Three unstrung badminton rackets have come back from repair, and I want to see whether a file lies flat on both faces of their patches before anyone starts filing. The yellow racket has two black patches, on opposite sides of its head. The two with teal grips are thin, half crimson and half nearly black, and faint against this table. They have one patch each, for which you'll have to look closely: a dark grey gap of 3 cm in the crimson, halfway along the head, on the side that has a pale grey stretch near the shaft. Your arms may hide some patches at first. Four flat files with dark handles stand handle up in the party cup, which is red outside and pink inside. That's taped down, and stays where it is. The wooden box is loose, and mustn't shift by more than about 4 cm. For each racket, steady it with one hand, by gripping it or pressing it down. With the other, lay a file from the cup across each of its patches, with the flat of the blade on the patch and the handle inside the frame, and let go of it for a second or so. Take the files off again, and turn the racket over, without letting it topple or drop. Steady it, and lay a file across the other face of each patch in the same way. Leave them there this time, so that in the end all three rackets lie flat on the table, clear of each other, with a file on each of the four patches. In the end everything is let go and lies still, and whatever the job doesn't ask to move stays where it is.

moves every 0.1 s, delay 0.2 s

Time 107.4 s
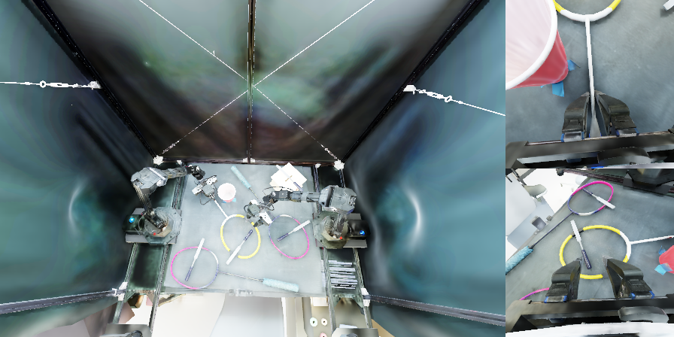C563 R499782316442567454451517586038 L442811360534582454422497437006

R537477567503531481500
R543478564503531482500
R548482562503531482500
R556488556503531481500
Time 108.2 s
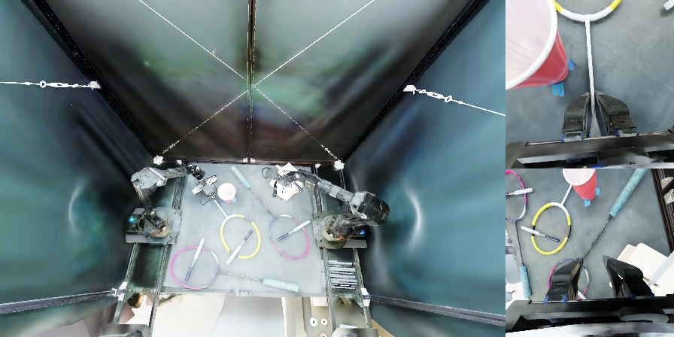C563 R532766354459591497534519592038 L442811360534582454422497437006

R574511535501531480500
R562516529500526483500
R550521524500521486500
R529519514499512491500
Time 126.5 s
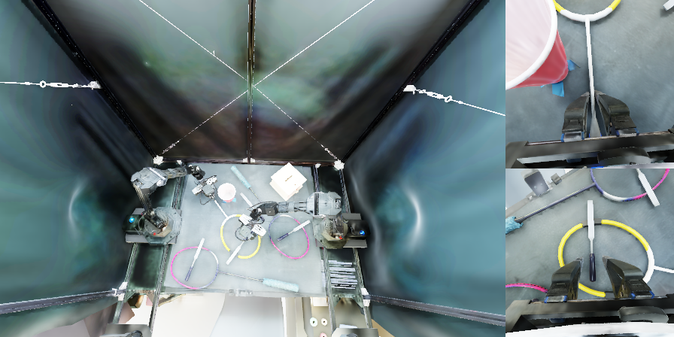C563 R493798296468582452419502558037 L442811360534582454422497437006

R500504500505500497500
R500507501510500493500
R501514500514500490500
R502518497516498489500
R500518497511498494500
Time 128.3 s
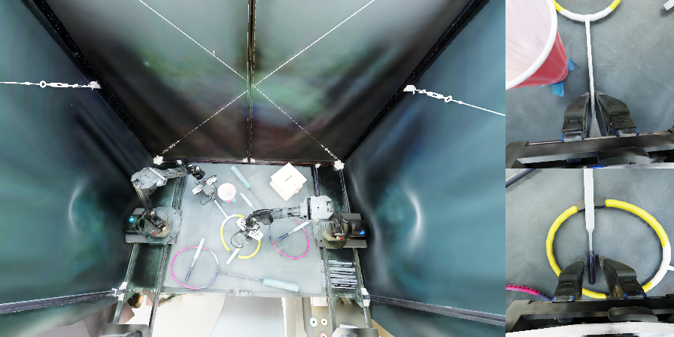C563 R493809297480593469419502559017 L442811360534582454422497437006

R502500500500500500484
R502500500500500500484
hold
hold
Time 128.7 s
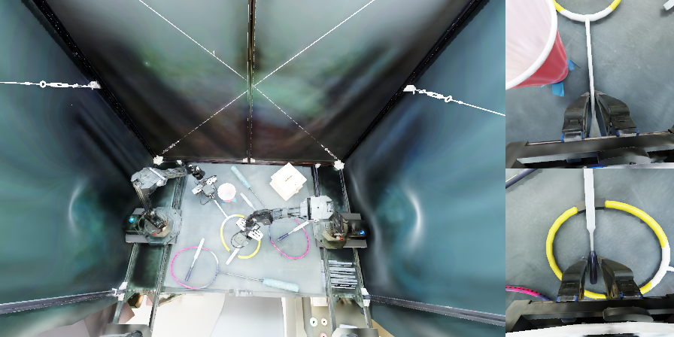C563 R493809297479593469419502559017 L442811360534582454422497437006

hold
hold
R502486499
R503471498500501500490
R509460490500507500490
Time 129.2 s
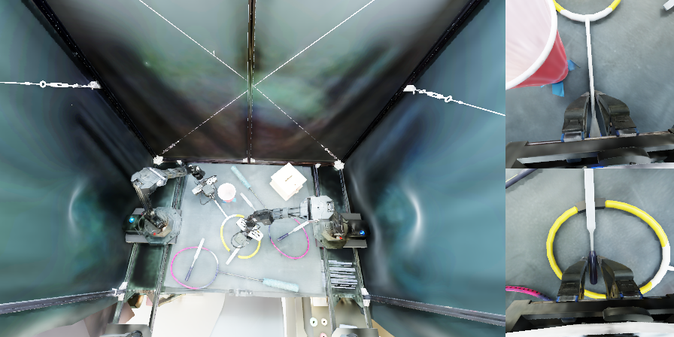C563 R494808297481593469419503559017 L442811360534582454422497437006

R515454484500513502490
R525461474500518502490
R532470470501521502490
R536478467501523502490
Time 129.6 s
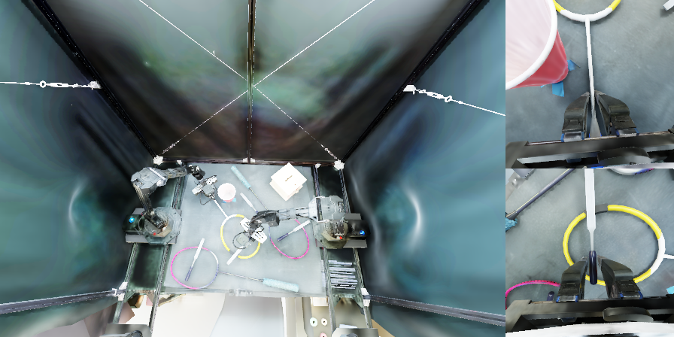C563 R500797292478593472429504570017 L442811360534582454422497437006

R538484466502524502490
R539491467502524502490
R538494466502524502490
R538499467502523502490
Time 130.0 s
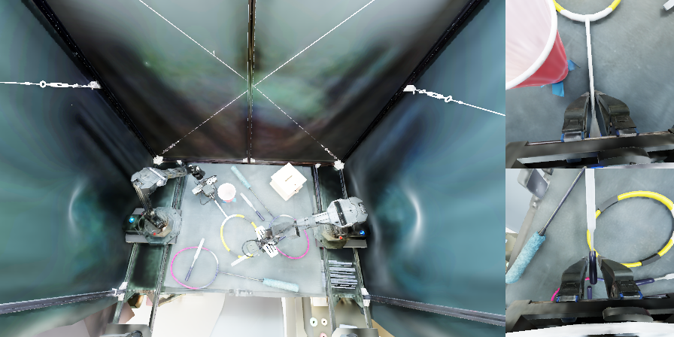C563 R517792278471594484460504592017 L442811360534582454422497437006

R537503468502522502490
R532508472502518502490
R527512476502516502490
R519518482502512501490
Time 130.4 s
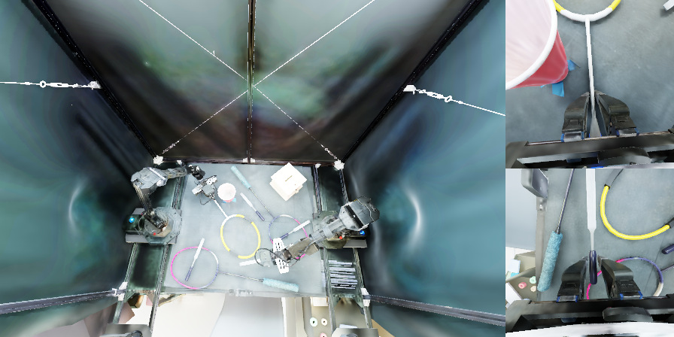C563 R529794268469595493487503599017 L442811360534582454422497437006

R514524487502508501490
R507530493502504500490
R502532497
R498528500
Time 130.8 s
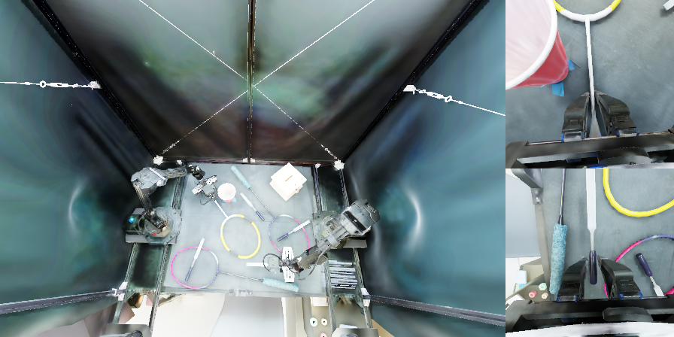C563 R536801263467594498500502600017 L442811360534582454422497437006

R498523500
R498515500
R499508500
R498505500 L499486499498499501494
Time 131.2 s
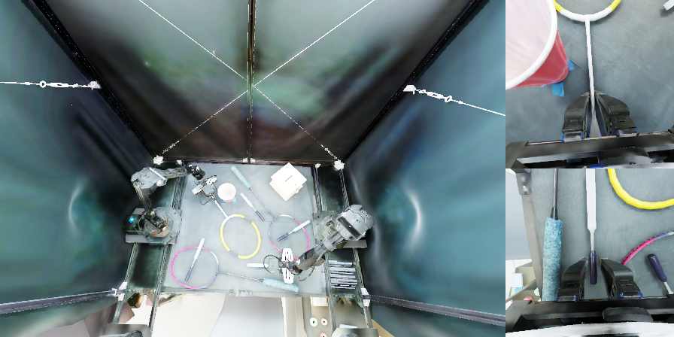C563 R536808263467594499500501600017 L442811360534582454422497437006

R499504500 L498472498498499503494
R499504500 L494461496492494511494
R499505501 L491458493486490518494
R499502500500500500518 L488460491482488521494
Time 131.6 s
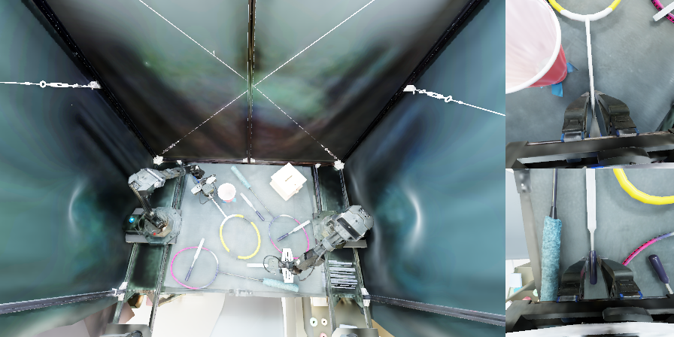C563 R536808263467594499500501600017 L440804358531581450426488434006

R498501500500500500517 L486462488480489521494
R499501500500500500514 L485462488478488520494
L484463488477488520494
R497486501501500500500 L485464488476487519494
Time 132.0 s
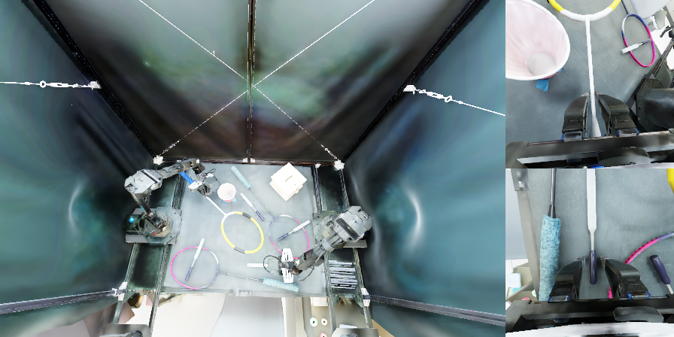C563 R536809263467594499500501600032 L434791352519572433445451432006

R495472503502501500500 L487464486474486518494
R480460514511501501506 L495466483472485516494
R467455524520501502506 L502466481472486514494
R456459535528502502500 L514472481471486513494
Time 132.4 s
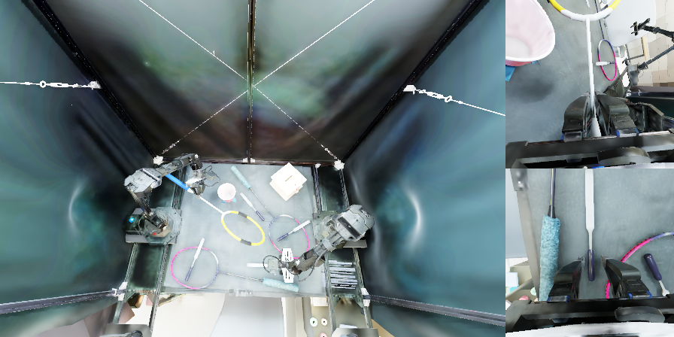C563 R534803264468595505498495600035 L428779345517553417473421445006

R451464541532502502500 L522478480470486512494
R450470544534502501500 L531487482469486510494
R449472545534502501500 L536493482468486509494
R448471545534502501500 L533497484472488507494
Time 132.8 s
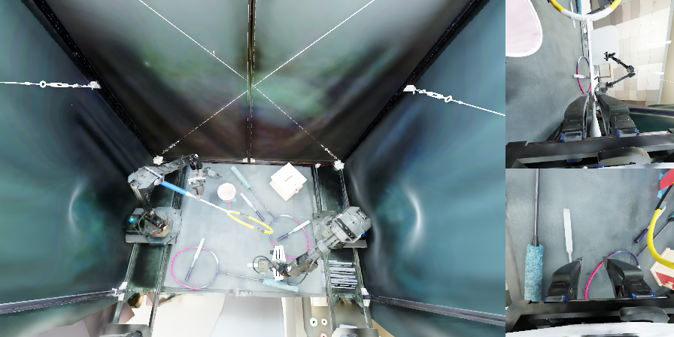C563 R517791279468584544499454589038 L435770337529521407498403478006

R448472545534501501500 L529498487477490505494
R448471545534502502500 L517499492485495502494
R448469545534502502500 L508500495493498500494
R448468545535502502500 L502500497497500500494
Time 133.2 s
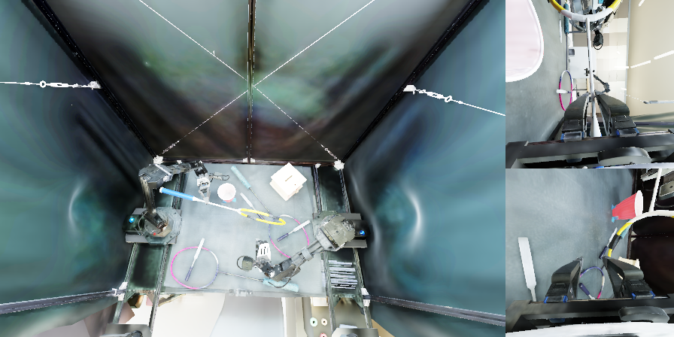C563 R502785292469563571498425566038 L443769333538501408505400500007

R448468545535501503500 L501500497
R450468545535501503500 L501500497
R451468545534501503500 L501500497
R460471540527502504500 L501500497
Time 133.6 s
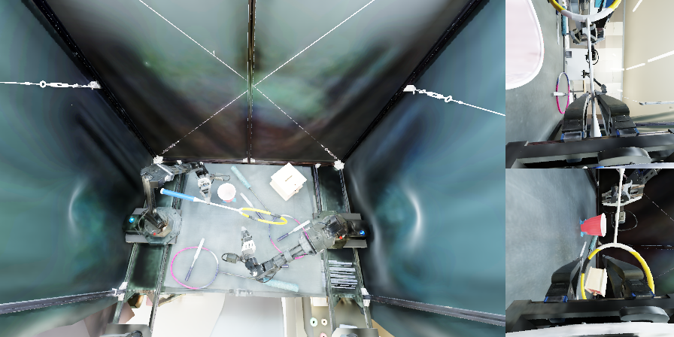C563 R484778308469529591497404529038 L443769333539500408505400502007

R469476536520502504500 L500501498
R483481522511501503500
R492484510505500503500
R497487502502500503500
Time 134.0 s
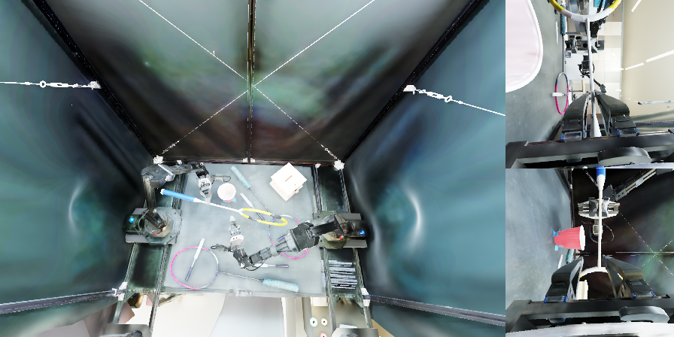C563 R473773321470504595497400503038 L443769332538499408505400503007

R498489499501500503500
R499488499501500503500
R499488499
R500490499
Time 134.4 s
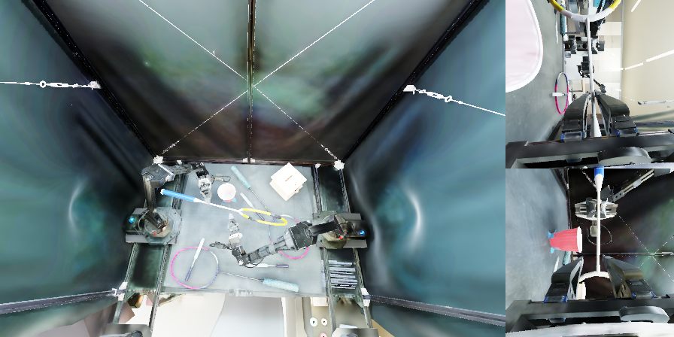C563 R472773321469502595497400501038 L443769332538499408505400503007

R500491500
R500493500
R500494500
R500495499
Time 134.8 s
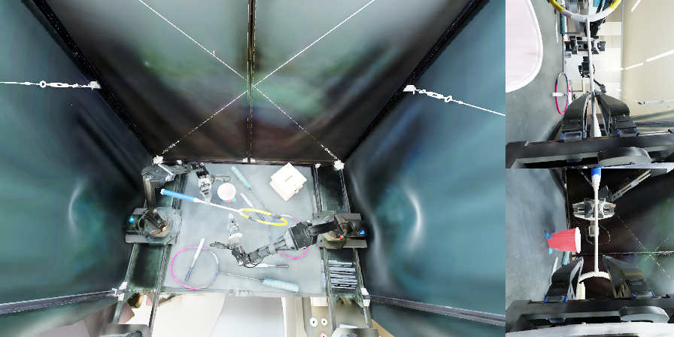C563 R472772321469501595498400501038 L443769332538499408505400503006

R500494499
R500496499
R500498500
hold
hold
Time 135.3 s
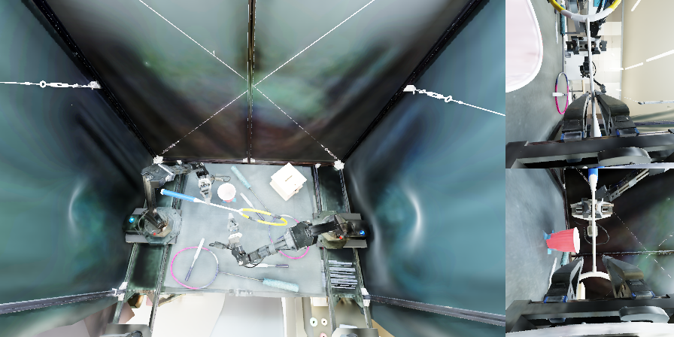C563 R472770321470501595499400501038 L443769332538499408505400503006

hold
R494497510500500501500
R488496519500500502500
R488497524
R491500527
R493504522
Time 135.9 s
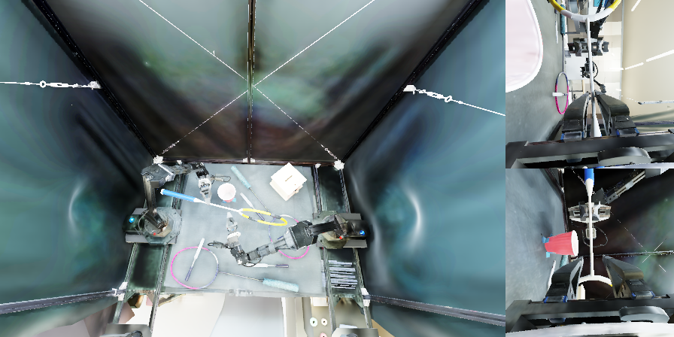C563 R469768325469501595502400501038 L443769332538499408505400503006

R494504518
R496505512
R498506507
R499507504
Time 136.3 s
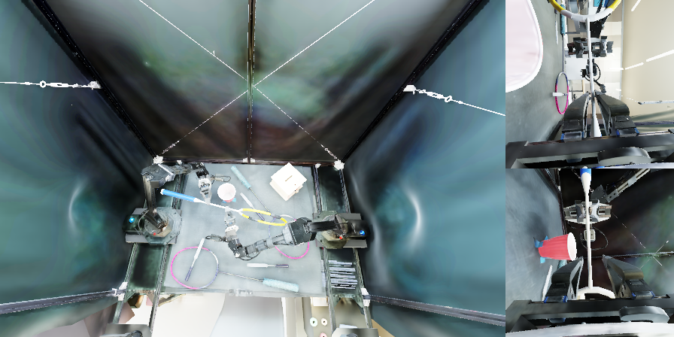C563 R467767330469501595502400501038 L443769332538499408505400503006

R500507504
R500507504
R500507504
R500507503500500499463
R500507503500500499463
R500505501501500499477
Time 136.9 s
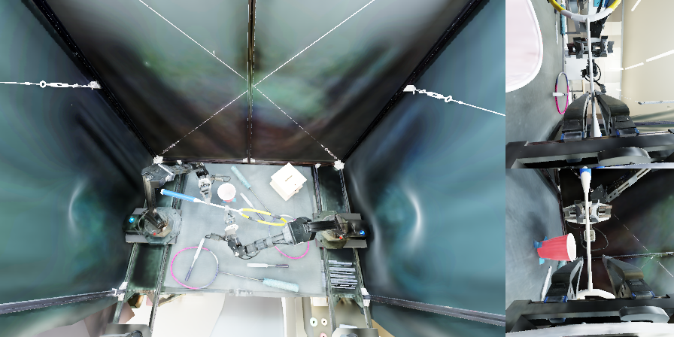C563 R467767330469501595502400501024 L443769332538499408505400503006

R500501501501500500494
R500501501501500500494
R501501502501500500494
hold
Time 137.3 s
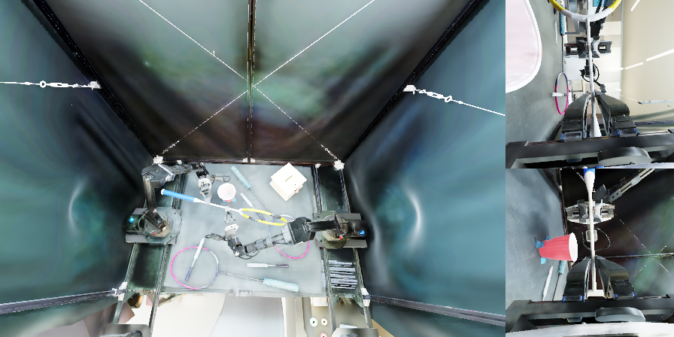C563 R467769330469501595501400502007 L443769332538499408504400503007

hold
hold
hold
hold
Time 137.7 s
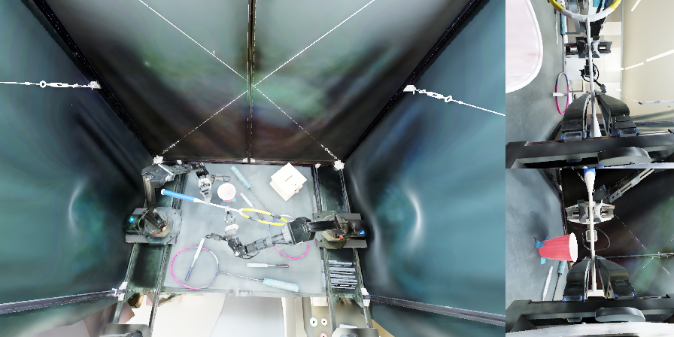C563 R467769330468500595501400501007 L443769332538499408505400503009

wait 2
L500500500500500500526
L500499500500500500526
L500499500500500500519
R500500496
R500501495
R499500494
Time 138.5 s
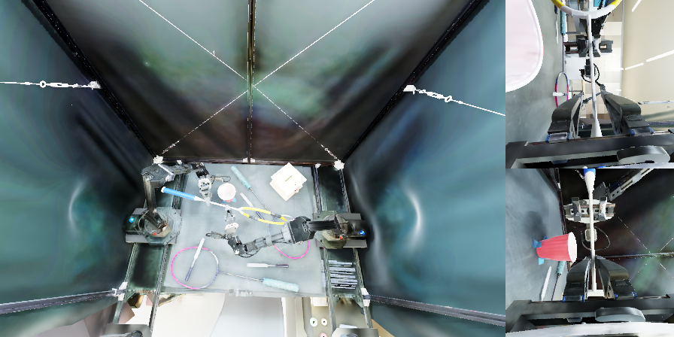C563 R467769332469500595501400500007 L443769332538499408505400503031

R500500495
R500500495
R499499497
R500499498
hold
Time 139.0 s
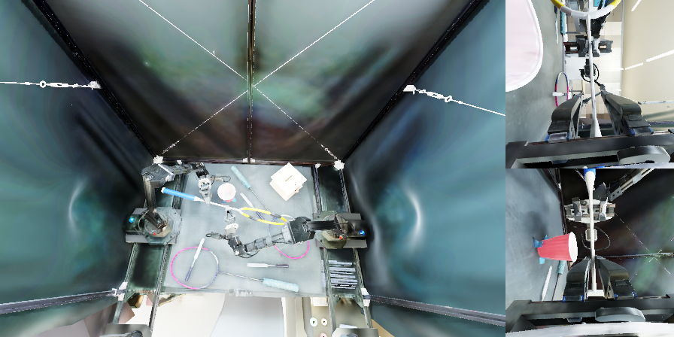C563 R467769331469500595501400501007 L443769332538499407505400503031

R498500497495502501494 L496499514
R496502495490503502494 L490500528
R492504493483505504494 L487501537504501498520
R490507492478506506494 L486502539508503496520
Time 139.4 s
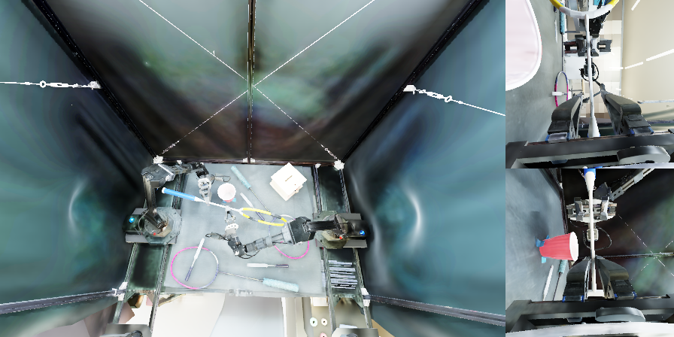C563 R467769331471505596502400506007 L442768334537499407505400503031

R489513495474509508494 L486503533513506493511
R487518497471510509494 L487503529517508491500
R487520502469512512494 L487505526521511490500
R487521508467514514494 L487505525524512489500
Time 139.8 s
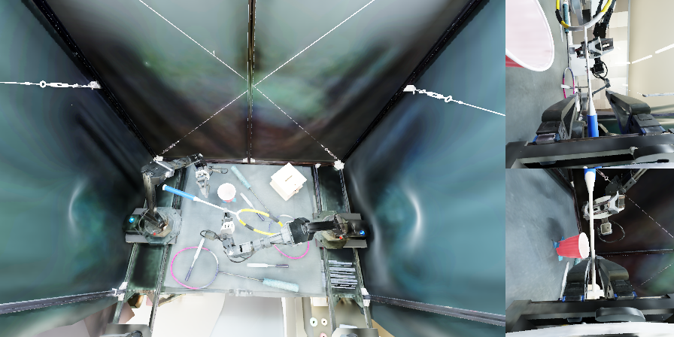C563 R463773327479535591515409538007 L437769347530511405496401487051

R488525516467517516494 L487506524527513487500
R487526517468517518494 L488507524529514485500
R487527518470518520495 L489510525530514485500
R487528517471517522494 L489512526531514485500
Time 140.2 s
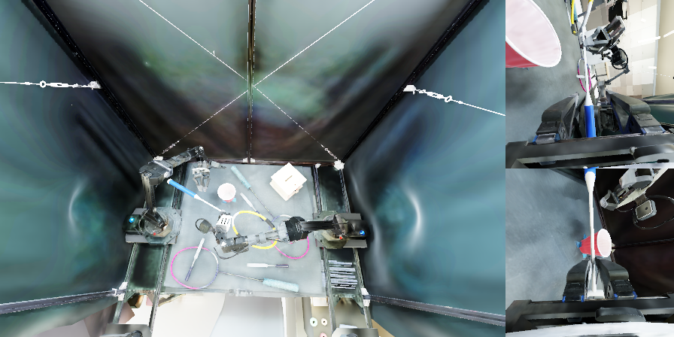C563 R460781329486565575541435564007 L432773355518535408475411461051

R488531516472516522495 L489515528531514485500
R488528517474515523495 L490517529531514486500
R489521517478514523495 L491520530531514486500
R490516517481512522494 L491522529530514486500
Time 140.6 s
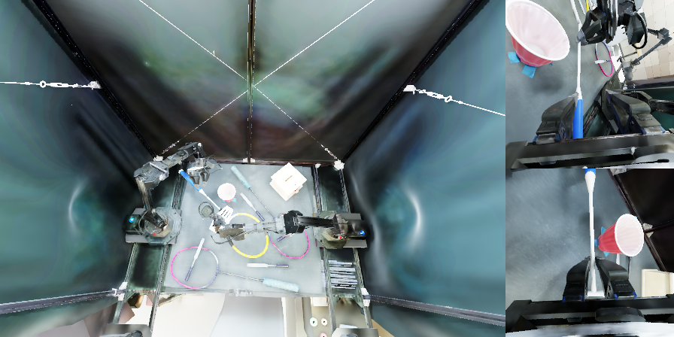C563 R458794334483580557565466568007 L429778363512560421454432442051

R491515514485509519494 L490524528528513487500
R492515513489507516494 L489526527526512488500
R494514510494504511494 L489526526524510490500
R495514506497502506494 L489526525522508490500
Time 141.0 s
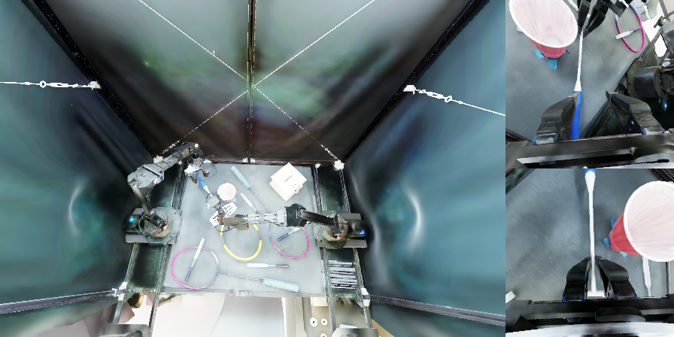C563 R456804338472585544579494561007 L428786373512581443433464435051

R495509505499500504494 L490525522519507491500
R497513505 L490524520517506492500
R500513505 L492520516514505495500
R500508504 L493517513511503496500
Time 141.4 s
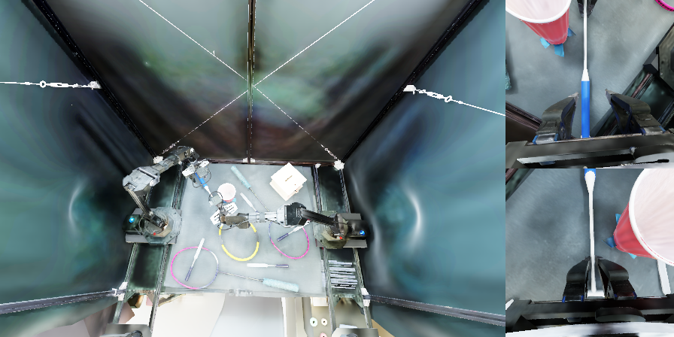C563 R455807338468584543580500560007 L425795381517591462423488437051

R500505505 L495510509507501498500
R501506506 L496504506503500499500
R500505506 L497501504
R500506505 L498500503
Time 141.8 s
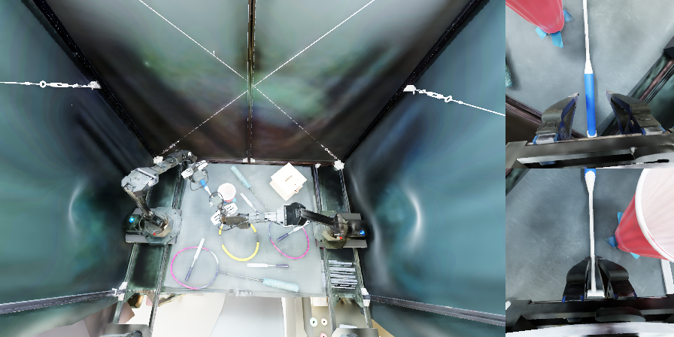C563 R455809338468584543580500561007 L424799383519593469420496440051

R500503506500500500517 L498500503
R500502504500500500517 L498500503
R500501503500500499513 L498500502
L499500502
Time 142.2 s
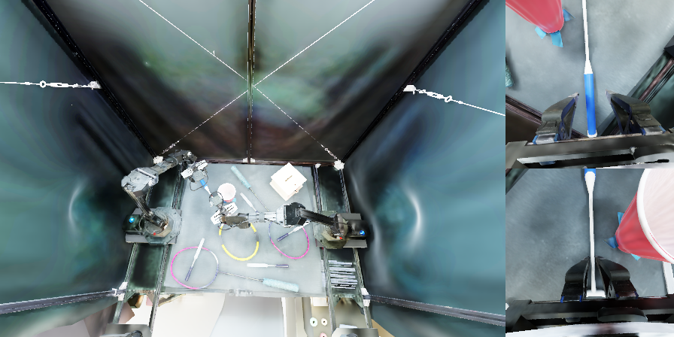C563 R455809340467584543580500560021 L424799384519593469420496440051

hold
hold
R500501498
hold
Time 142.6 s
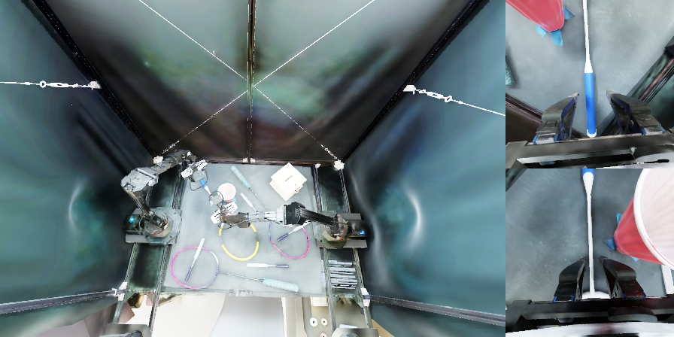C563 R455809340468585543580499560023 L424799384519593470421497439051

hold
R502487496
R505472494500499501500
R521466479500493501516
R534460464500488502516
R543466449500483502509
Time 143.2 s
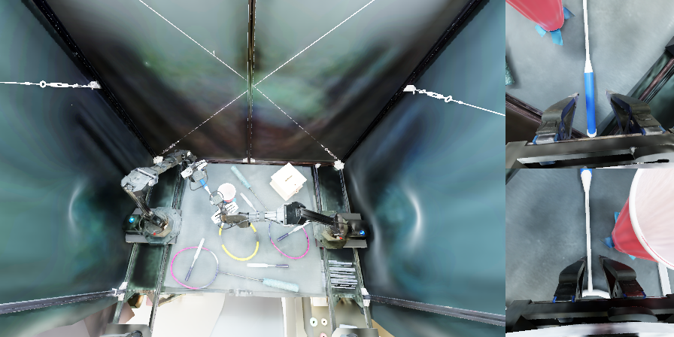C563 R459807339470586542579498561030 L424799384519593470421497439051

R548475443499481502500
R552484444499481501500
R553486446499482501500
R554489447499482501500
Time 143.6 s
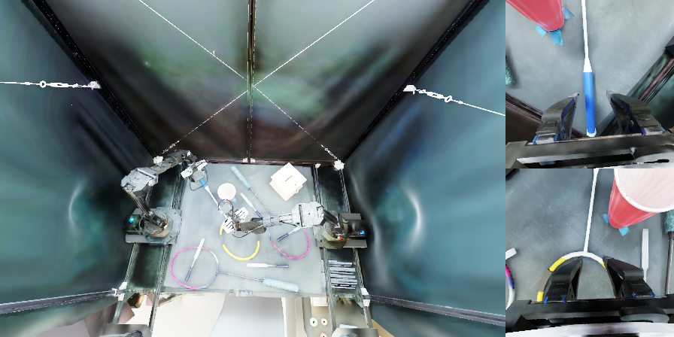C563 R477799319461586533562498578038 L424799384519593470421497439051

R555491447499482501500
R556492446499481501500
R557495447500482500500
R557496447500482500500
